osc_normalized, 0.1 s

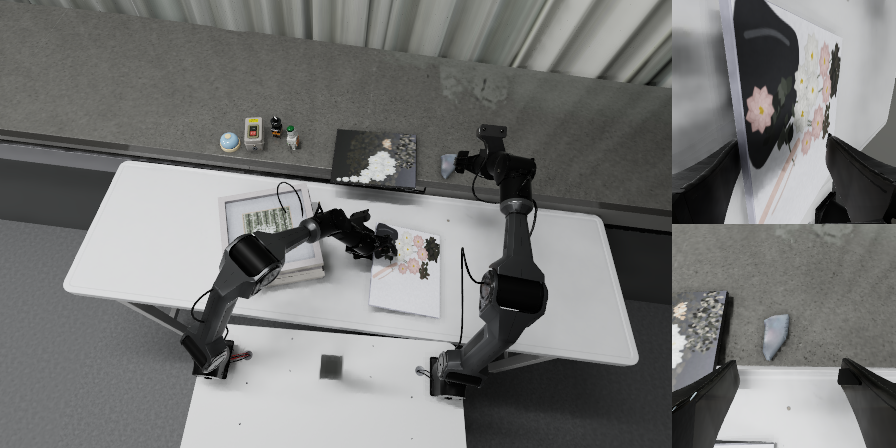R 494 -334 255, 69 -3 -72, -5 -100 0, 76. L 300 -121 58, 1 -67 -74, -6 -74 67, 69. Camera -110 6 1001, 46 1 -89, 7 -100 2

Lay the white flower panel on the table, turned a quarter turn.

[0.000, 0.000, 0.000, 0.000, 0.000, 0.000, -0.50, 0.001, 0.031, -0.023, 0.001, 0.003, 0.003, -0.40]
